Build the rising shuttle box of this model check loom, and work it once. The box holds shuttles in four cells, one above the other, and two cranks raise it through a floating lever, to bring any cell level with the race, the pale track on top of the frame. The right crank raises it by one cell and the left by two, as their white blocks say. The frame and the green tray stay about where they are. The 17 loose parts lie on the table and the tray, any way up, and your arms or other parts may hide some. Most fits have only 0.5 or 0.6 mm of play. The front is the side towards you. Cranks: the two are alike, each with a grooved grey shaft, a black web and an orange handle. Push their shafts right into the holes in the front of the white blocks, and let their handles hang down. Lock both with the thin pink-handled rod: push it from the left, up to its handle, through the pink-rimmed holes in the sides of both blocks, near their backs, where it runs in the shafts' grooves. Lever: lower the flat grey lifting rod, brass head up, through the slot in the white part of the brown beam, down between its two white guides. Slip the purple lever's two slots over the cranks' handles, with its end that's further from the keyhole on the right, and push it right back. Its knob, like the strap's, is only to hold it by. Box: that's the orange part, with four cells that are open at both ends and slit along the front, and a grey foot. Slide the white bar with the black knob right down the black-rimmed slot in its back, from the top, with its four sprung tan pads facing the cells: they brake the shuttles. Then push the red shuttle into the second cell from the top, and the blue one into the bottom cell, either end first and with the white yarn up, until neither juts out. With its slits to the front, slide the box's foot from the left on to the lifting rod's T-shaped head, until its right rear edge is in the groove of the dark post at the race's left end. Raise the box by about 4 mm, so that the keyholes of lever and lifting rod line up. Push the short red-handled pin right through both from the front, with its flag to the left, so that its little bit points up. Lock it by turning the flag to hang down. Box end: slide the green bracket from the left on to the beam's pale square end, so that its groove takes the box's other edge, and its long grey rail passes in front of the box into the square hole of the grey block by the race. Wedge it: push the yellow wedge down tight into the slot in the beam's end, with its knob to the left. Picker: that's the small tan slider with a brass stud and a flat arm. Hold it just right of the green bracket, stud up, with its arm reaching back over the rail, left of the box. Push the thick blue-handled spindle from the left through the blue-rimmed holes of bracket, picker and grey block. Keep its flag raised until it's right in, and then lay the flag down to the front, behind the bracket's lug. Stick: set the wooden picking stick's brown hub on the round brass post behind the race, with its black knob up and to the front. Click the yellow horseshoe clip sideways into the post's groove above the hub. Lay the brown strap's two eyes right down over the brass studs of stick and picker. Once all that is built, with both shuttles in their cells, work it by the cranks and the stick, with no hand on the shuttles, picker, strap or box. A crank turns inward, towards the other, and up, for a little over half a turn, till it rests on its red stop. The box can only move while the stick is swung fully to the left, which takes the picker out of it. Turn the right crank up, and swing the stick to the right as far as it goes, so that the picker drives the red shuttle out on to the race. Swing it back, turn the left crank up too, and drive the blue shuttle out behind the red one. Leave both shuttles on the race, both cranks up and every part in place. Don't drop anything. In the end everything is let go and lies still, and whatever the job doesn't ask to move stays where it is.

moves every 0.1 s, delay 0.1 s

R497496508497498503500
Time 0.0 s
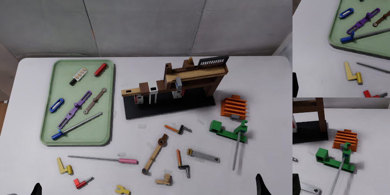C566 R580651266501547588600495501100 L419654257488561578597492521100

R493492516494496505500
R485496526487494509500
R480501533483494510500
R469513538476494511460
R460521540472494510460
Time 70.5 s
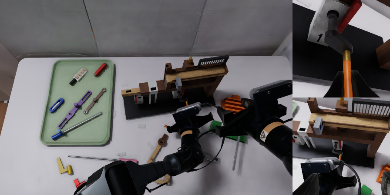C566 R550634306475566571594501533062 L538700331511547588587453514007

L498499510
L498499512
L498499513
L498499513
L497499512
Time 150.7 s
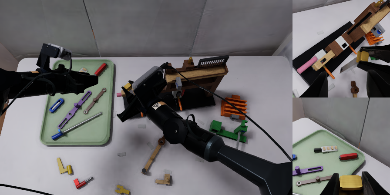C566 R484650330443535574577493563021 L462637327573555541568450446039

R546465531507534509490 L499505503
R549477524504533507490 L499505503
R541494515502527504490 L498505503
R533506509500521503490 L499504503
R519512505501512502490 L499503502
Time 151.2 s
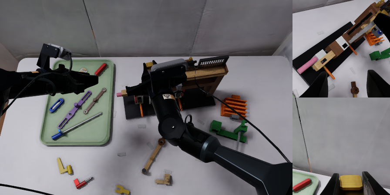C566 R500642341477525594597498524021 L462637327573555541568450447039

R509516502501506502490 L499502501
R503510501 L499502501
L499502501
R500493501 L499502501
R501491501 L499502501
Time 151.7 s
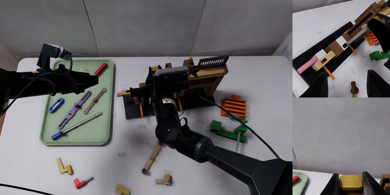C566 R503649342484526595599499517021 L462638327573555541568449447039

R501492501 L500502501
R501493501
R501493501
R501493501
R501493501
R501493501
R501494501
R501494501
R501494501
R501494501
R501494501
R501494501
R501495501
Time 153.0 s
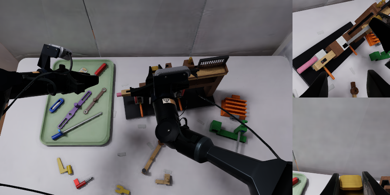C566 R504648342484525595599498517022 L462638328573555541568449448039

R500495501
R500495501
R500496501
R501497500
R501497500
R501497500
R500497500
R500498500
R500498500
R500498500
R500498500
R500498500
R500498500
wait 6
R499504499
R499507499500499500490
R499511498499499501490
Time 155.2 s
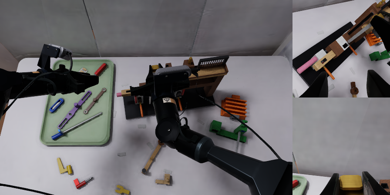C566 R504647342484524596599499516022 L462638328573555541568449448039

R499515498
R500515498
R500513499
R500512499
R500512499498499498490
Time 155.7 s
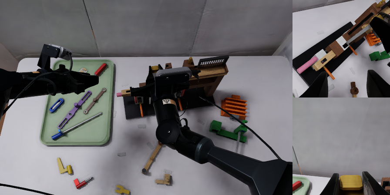C566 R503647342483523596599502517022 L462638328573555541568449448039

R500512499498499498490
R500511499498499498490
R500511500
R500511500
R500511500
R500511499
R500511499
R499510500
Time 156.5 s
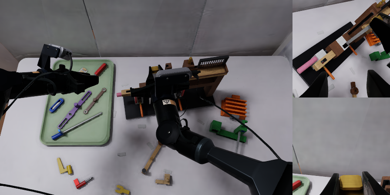C566 R503648342483523596598501517022 L462638328573555541568449448039

R499508500
R499508500
R499508500
R499508500
R499508500
R499508500
R499508500
R499507499
R500505499
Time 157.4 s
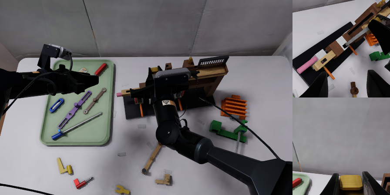C566 R503649341482524595598501518022 L462638328573555541568449448039

R500502500
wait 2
R501503501
R503506501
R503506501
R503504501
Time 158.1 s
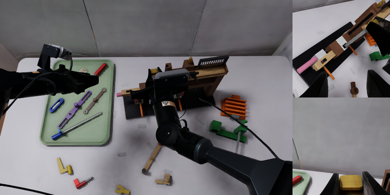C566 R503651341482525595598501519022 L462638328573555541568449448039

R502502501
hold
R502501501
R502501501
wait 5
R500502500
R500505500
R500507500
R501507500
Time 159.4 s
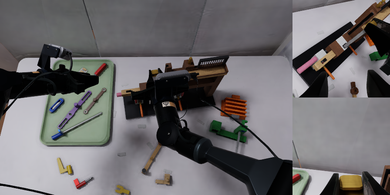C566 R503653341482525595598500519022 L462638328573555541568449448039

R501504500
R500503500
hold
hold
hold
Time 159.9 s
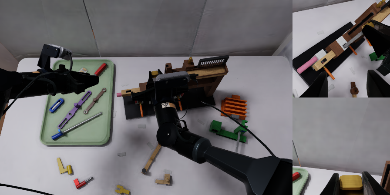C566 R503654342482525595598500519022 L462638328573555541568449448039

hold
R500501499501500500509
R499504499
R498507499
R498509500
R500513500
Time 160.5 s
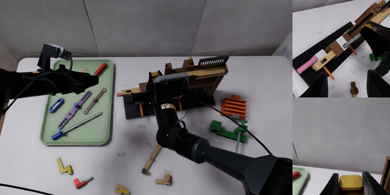C566 R504656342482525595598501518022 L462638328573555541568449448039

R500517501
R500519501
R500520501
R500520500
R500520500
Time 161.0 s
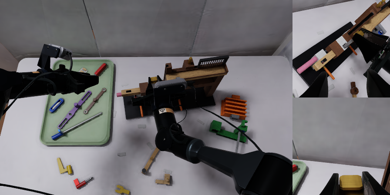C566 R503664341482525595598500519022 L462638328573555541568449448039

R500520500
R500519500
R500513500
R500511500
R500510500
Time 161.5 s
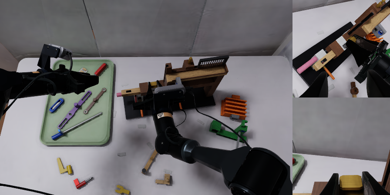C566 R503672341482525595598500519022 L462638328573555541568449448039

R500510500
R500510500
R500508500
R500505500
hold
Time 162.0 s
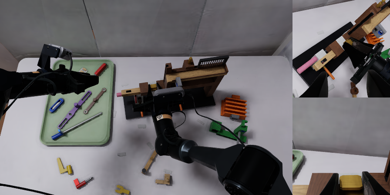C566 R503676341482525595598500519022 L462638328573555541568449448039

R501497500
R501494500
R501495500
R500495500
R500495500
R501495500
R501495500
R500495500
R500495500
R501495500
R501495500
R501495500
R500495500
R500495500
R500496500
R501496500
R500498500500500499490 L495505504494496498500
R499501499 L490510507488492497500
R499501499500500499527 L486516510481488496500
R500500500500500500527 L485519512478486495500
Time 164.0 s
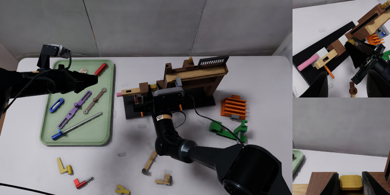C566 R503676341482525595598500519026 L460641329572556541569443455039

R503494486501501501517 L483524513475484495500
R505487472 L483527512472482494500
R517499466492500500500 L482529510471481494500
R529514469482498499500 L481530509471480494500
R538530472473496499500 L480529508471480494500
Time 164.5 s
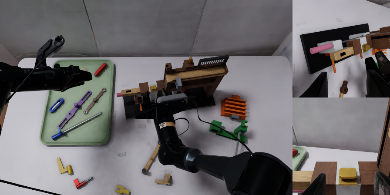C566 R508674332481531593598501520047 L452654336567565536569427503039

R541540474468495500500 L480529507471479494500
R547530471467495504500 L479528506471479495500
R552517467469496509500 L479528505471479495500
R553495462475497514500 L479529503472478496500
R552481459481499518500 L479529502472478496500
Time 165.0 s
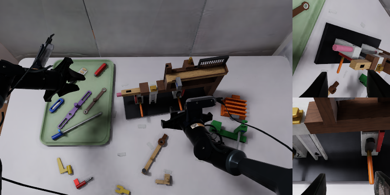C566 R527683323475562574597515521047 L444666339563571530555431547039

R544469454489498520500 L479530501472478496500
R537464451494498521500 L478530501472477497500
R524467451499496519500 L478530499472477497500
R514471453501495518500 L478529498473477497500
R504482469501495511500 L478529497473476498500
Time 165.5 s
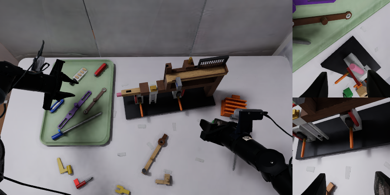C566 R547667304456560567588544518047 L434681340559578520526458587039

R498492484500496506500 L478530496473476498500
R497498494500498502500 L480528496475478499500
R498500497 L482526495477480499500
R498500498 L485523495480482500500
R497499498 L487521494482484500500
